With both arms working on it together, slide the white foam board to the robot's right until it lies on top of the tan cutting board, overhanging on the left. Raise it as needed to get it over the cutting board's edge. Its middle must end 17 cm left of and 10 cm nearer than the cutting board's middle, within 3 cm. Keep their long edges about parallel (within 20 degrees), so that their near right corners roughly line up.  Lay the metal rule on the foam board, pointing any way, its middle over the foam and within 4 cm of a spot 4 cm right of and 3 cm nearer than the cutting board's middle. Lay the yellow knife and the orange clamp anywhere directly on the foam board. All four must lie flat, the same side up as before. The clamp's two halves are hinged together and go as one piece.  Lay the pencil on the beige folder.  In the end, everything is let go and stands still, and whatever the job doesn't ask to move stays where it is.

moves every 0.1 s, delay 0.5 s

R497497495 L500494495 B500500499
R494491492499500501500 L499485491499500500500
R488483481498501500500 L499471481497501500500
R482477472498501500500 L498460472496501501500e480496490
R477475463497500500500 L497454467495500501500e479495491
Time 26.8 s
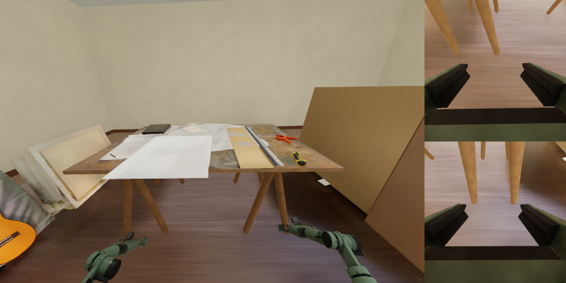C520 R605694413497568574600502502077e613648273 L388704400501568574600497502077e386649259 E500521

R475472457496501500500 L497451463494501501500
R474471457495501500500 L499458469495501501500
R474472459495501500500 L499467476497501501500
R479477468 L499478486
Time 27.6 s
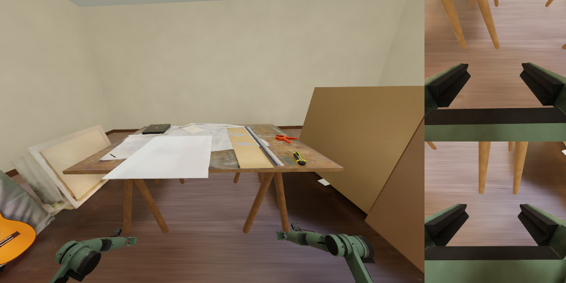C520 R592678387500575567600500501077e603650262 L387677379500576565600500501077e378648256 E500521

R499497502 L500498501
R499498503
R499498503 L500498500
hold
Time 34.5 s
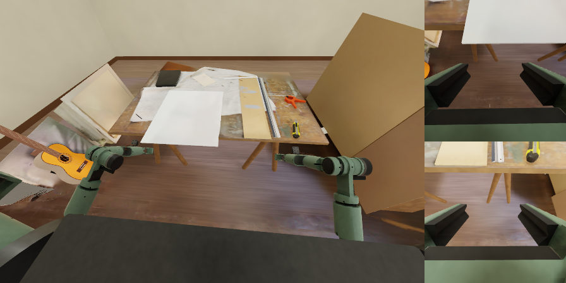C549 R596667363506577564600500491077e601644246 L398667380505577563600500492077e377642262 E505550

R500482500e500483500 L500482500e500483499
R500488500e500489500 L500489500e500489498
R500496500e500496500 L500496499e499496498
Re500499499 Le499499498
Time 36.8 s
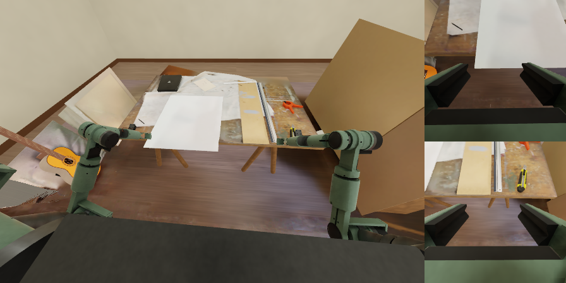C549 R594646375506577563600500491077e600637271 L397646392506578563600500491077e375635288 E505550

R500495501 L500495502
Re505499502
Re505500500
hold
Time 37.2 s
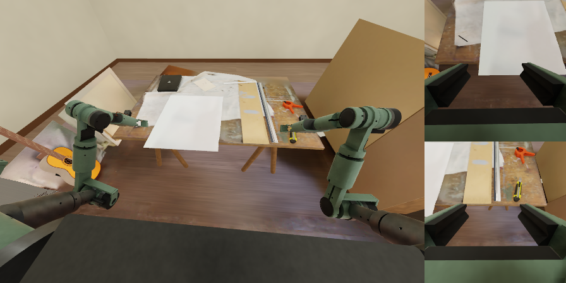C549 R594627380506577564600500491077e599630290 L398628398506577563600500491077e376628307 E505550

hold
hold
B505500500
B510501501
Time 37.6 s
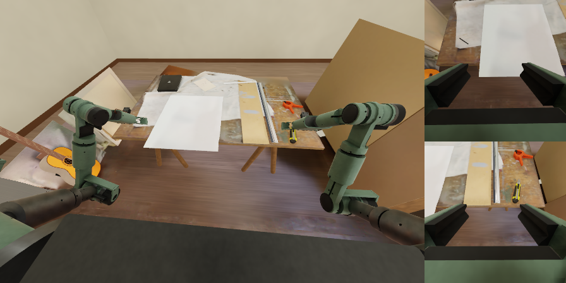C549 R595625381506577564600500490077e599628293 L398626399506577563600500491077e376626310 E505550

B515501501
B519501502
B520502502
B520502502
B519503502
B519503502
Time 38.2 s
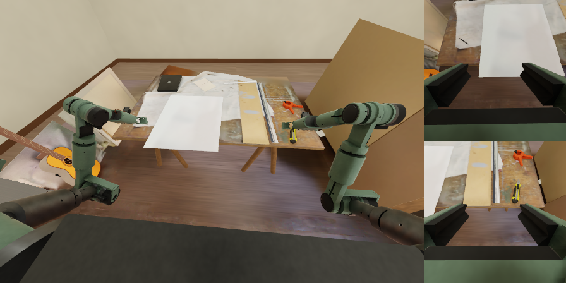C549 R592627381507577564600500490077e596630293 L394628399506577563600500491077e372628311 E505550

B519503502
B519503502
B519502502
B519502502
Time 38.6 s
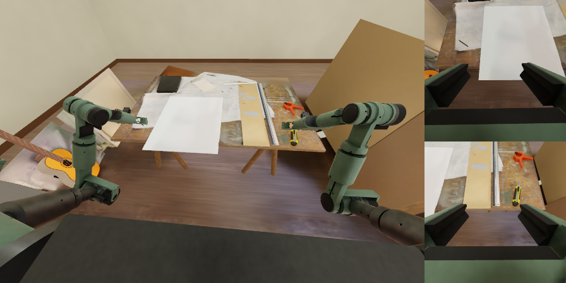C549 R598633380506577564600500491077e603635292 L400633397505577563600500492077e379634308 E505550

B520502502
B520503502
B520503503
B520503502
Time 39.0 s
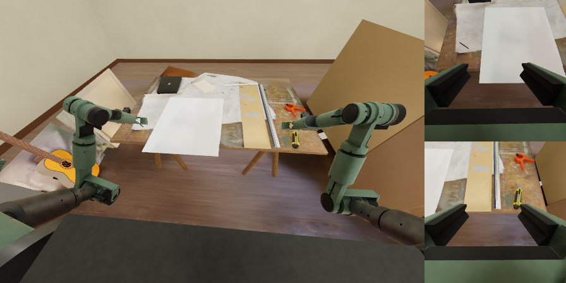C550 R593630378506577564600500490077e598633290 L395630396506577563600500491077e374631307 E505550

B519503502
B519503503
B519503503
B519502502
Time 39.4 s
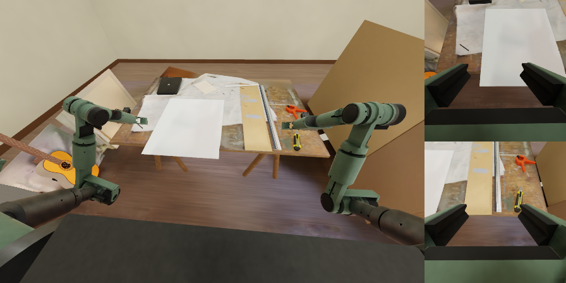C550 R594629380506577564600500491077e599632292 L396629396505577563600500492077e375630307 E505550

B519502502
B519502502
B520503502
B520503503
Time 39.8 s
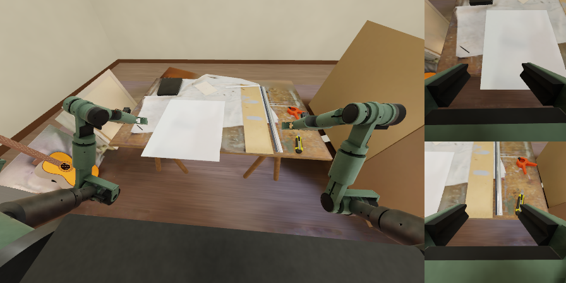C549 R599630379507577564599500489077e603633291 L402630400507577563599500490077e379631311 E505550

B520503503
B520503503
B519503502
B519503502
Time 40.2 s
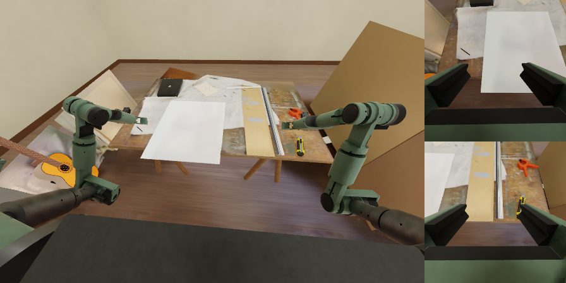C549 R591630382506577564600500491077e596633293 L393630399506577563600500491077e372631310 E505550

B519503502
B519502502
B519502502
B519502502
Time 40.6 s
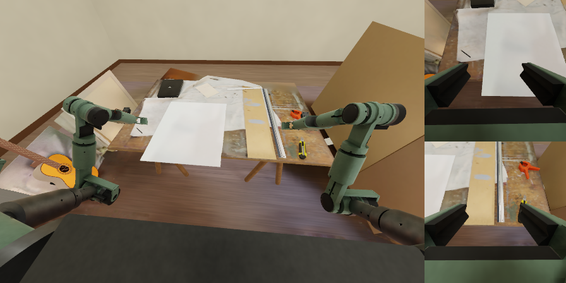C549 R596628381505577564600500492077e602631293 L399628396505577563600500492077e378629307 E505550

B519503502
B520503503
B520503503
B520503503
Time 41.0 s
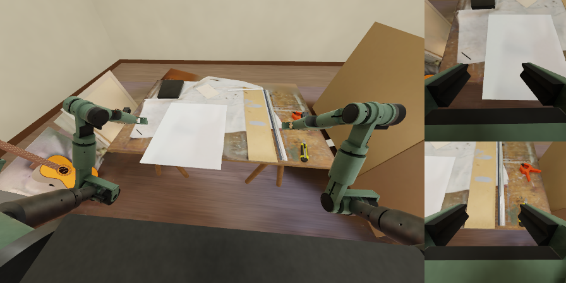C549 R599626376506577564600500490077e604629287 L402626393506577563600500491077e380627304 E505550

B520503502
B519503502
B519502502
B519502502
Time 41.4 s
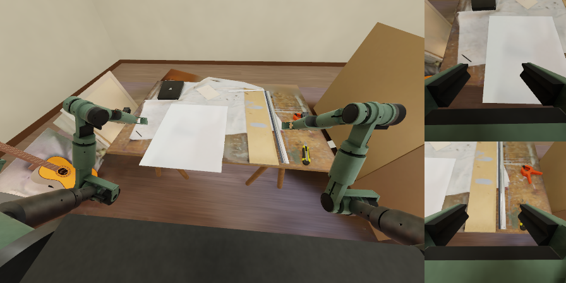C549 R599627380506577564600500491077e604630292 L401627397505577563600500492077e380628308 E505550

B519502502
B519503502
B520503503
B520503503
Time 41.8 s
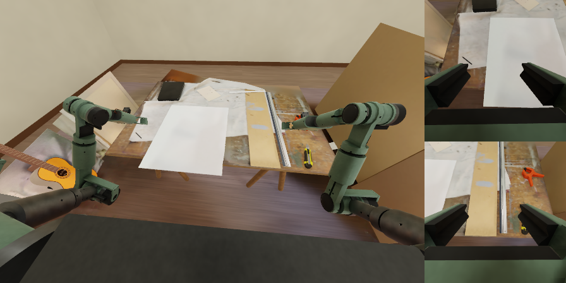C550 R593628378507577564599500490077e597630290 L396628397506577563600500490077e373629309 E505550

B520503503
B520503502
B519503502
B519502502
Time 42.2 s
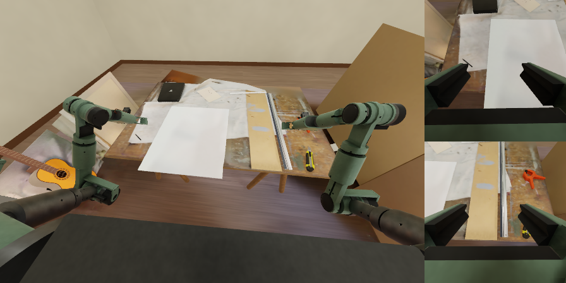C550 R594628378506577564600500491077e600631290 L397628395505577563600500492077e376629306 E505550

B519502502
B519502502
B519503502
B519503503
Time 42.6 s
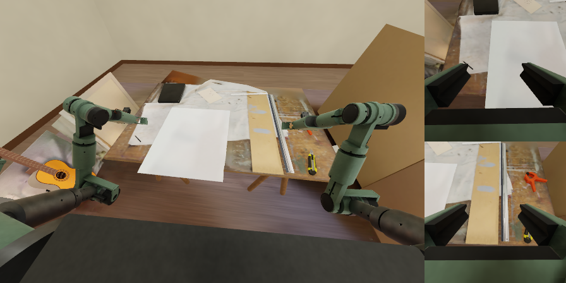C549 R595627379506577564600500491077e600630291 L397628396506577563600500491077e376628307 E505550

B519503503
B520503502
B520502502
B520502502
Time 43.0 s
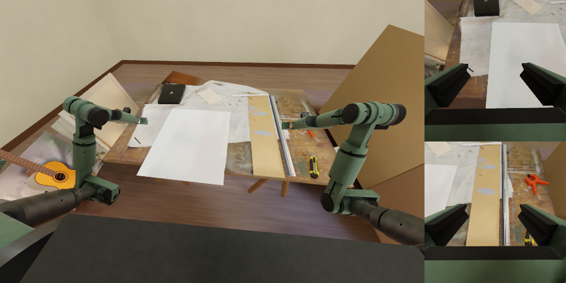C549 R595623382506577564600500490077e600626294 L398623400506577563600500491077e376624311 E505550

B520502503
B519503503
B519503502
B519503502
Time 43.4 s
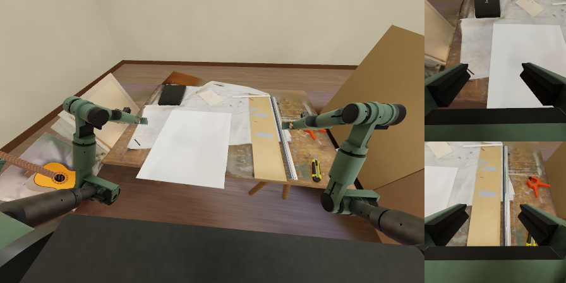C550 R596629377507577564599500490077e600631288 L399629396506577563600500490077e376630307 E505550

B519503502
B520503502
B520503503
B520503503
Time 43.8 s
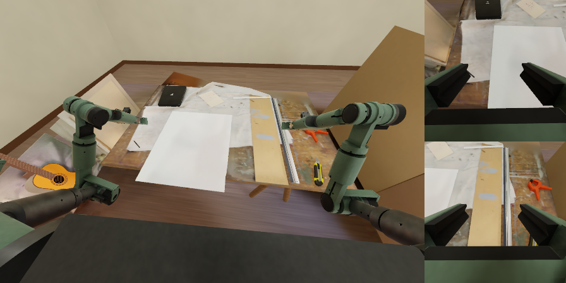C549 R595625380507577564599500490077e600628291 L398625398506577563600500491077e376626309 E505550

B520502502
B519502502
B519502502
B519503502
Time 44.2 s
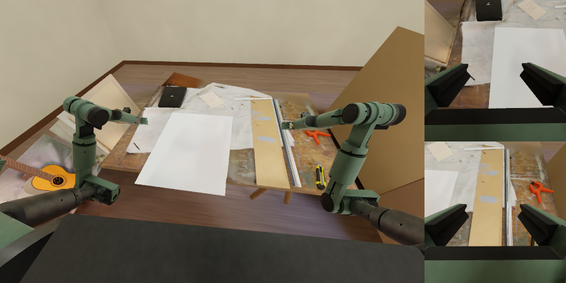C549 R592630384506577564600500491077e598633296 L395631401505577563600500491077e374631312 E505550

B519503502
B520503503
B520503503
B520502502
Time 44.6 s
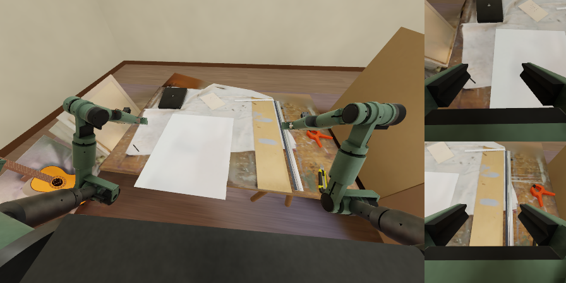C550 R596627378507577564599500490077e601630289 L399627396506577563600500491077e377628307 E505550

B519502502
B519502502
B519503502
B519503503
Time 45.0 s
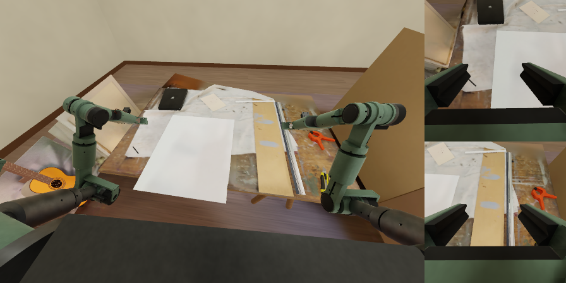C549 R595626382506577564600500491077e600629294 L397626399506577563600500491077e375627311 E505550

B519503503
B520503503
B520503502
B520503502
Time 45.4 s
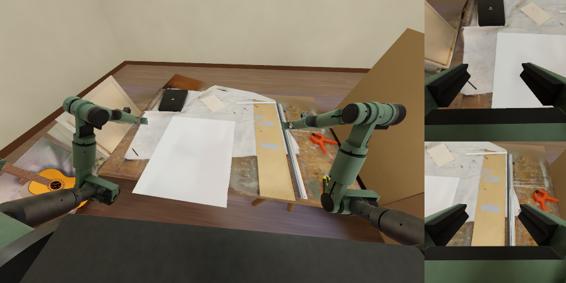C549 R593626379506577564600500491077e598629291 L396626396506577563600500491077e374627307 E505550

B520502502
B519502502
B519502502
B519503502
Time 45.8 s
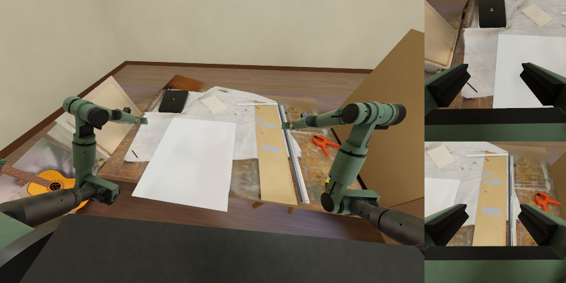C550 R598630379506577564600500491077e603633291 L400631396505577563600500491077e379631307 E505550

B519503502
B519503503
B519503503
B519502502
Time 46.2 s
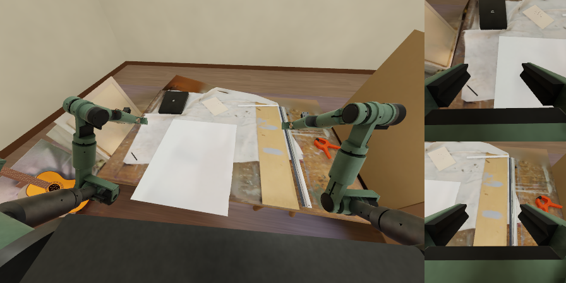C549 R595627379506577564600500491077e600630290 L398627396506577563600500491077e376628307 E505550

B520502502
B520502502
B520503502
B520503503
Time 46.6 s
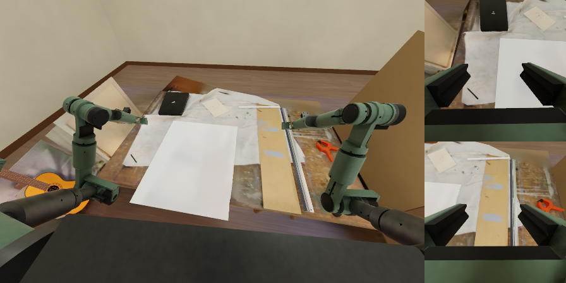C549 R592628383506577564600500490077e597631295 L395629401506577563600500491077e373629312 E505550

B519503503
B519503503
B519503502
B519503502
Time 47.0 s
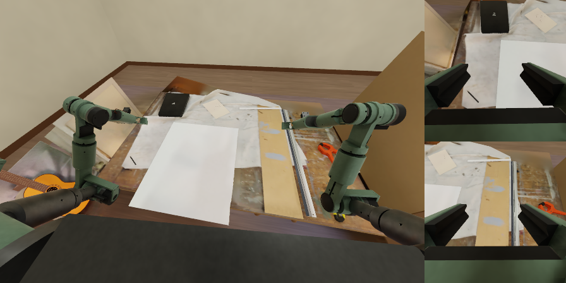C549 R596630378507577564599500489077e600633290 L398631398506577563600500490077e376631309 E505550

B520502502
B520502502
B520502502
B520503503
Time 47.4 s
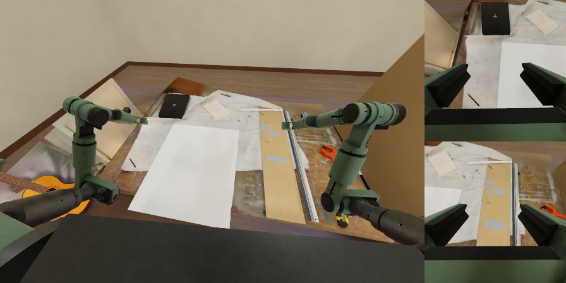C549 R592628382506577564600500490077e597631294 L395628400506577563600500491077e373629311 E505550

B519503503
B519503502
B519503502
B514502502
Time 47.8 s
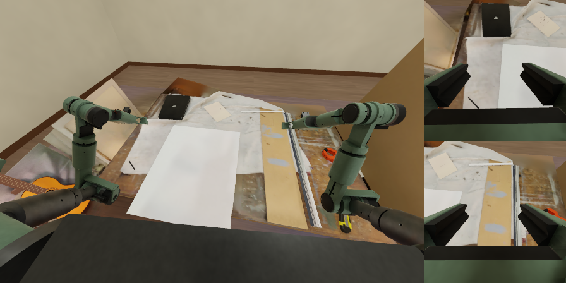C550 R597633378506577564600500491077e602636289 L400633395506577563600500491077e378634306 E505550

B510502501
B505501501
hold
hold
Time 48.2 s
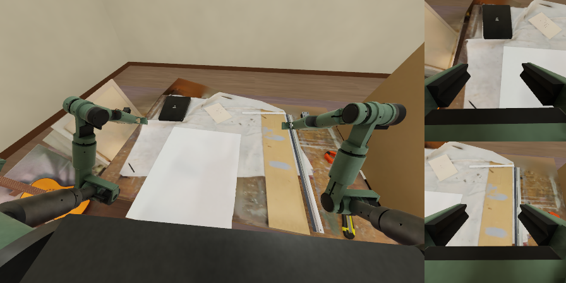C549 R595625377507577564599500490077e599628289 L397625396506577563600500491077e375626307 E505550

hold
R494505498499500501500 L502507497498501500500
R488510496497500501500 L503514493496501500500
R477519491493500502500 L505528486491502500500
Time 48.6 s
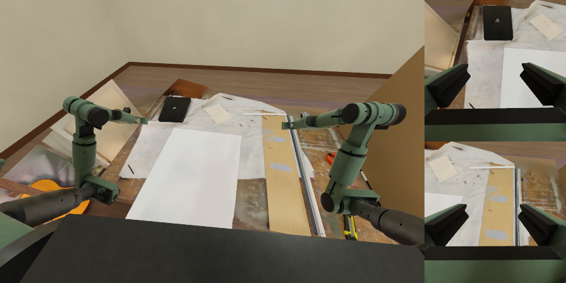C549 R596628379506577564600500491077e601631290 L399629396506577563600500491077e377629307 E505550

R467527488491501503500 L508540480486503500500
R458534485489501503500 L510549475483503500500
R452538483487501504500 L511554473481504500500
R452539483487501504500e480499495 L511556471480504499500
R452539483487500504500e485499496 L511556471481504499500
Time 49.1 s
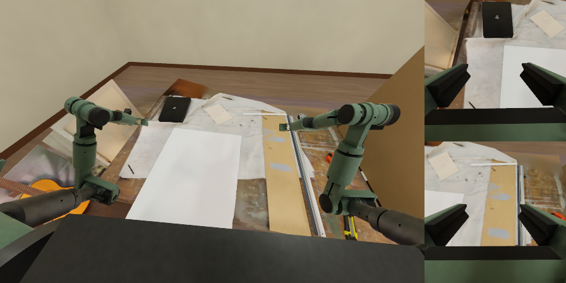C549 R592632377505579561600501490077e598632290 L399633395506580560600500490077e377630307 E505550

R452538483487500503500 L511555472481504500500
R452539482487501504500 L511553472481504500500
R452539482487501504500e485497498 L509543477485503500500
R452539482487501504500e489495503 L507534482488502500500
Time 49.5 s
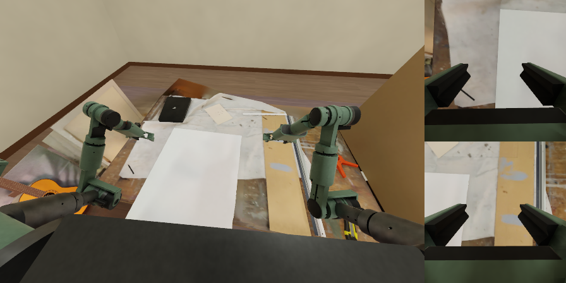C549 R574647371502589546599505488077e587632287 L403654384509593537599496485077e379632304 E505550

R454537484488500503500 L505522489492502500500
R453537483488501503500 L503512494496501500500
R460530486490501503500e492493507 L501505497
R468525488491500503500e500494511
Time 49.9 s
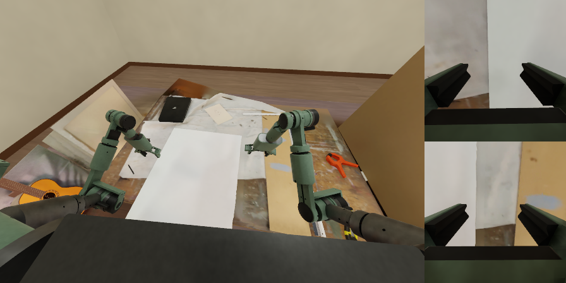C549 R553665363497596527599508485077e578631285 L407678372510599509598491482077e382634301 E505550

R481516493495500502500
R488508496497500501500
R494504498e504498506
Re507500504
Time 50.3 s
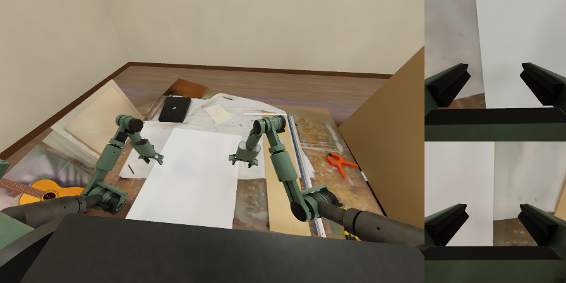C549 R533681356492599509598510482077e571628285 L409687367510599498598490481077e383634301 E505550

hold
hold
hold
hold
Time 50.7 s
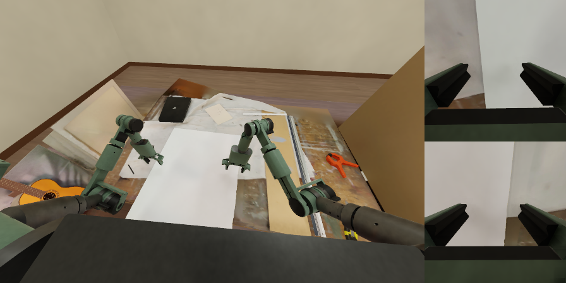C549 R525687353490599502598510480077e571626288 L409687367510599498598490481077e383634301 E505550

hold
R499507500 L502508500
R498515500 L505516500
R499516500 L505517500
R499516499e513503503 L503516500
R499512500e515503505 L502512500
R501509500 L501509499
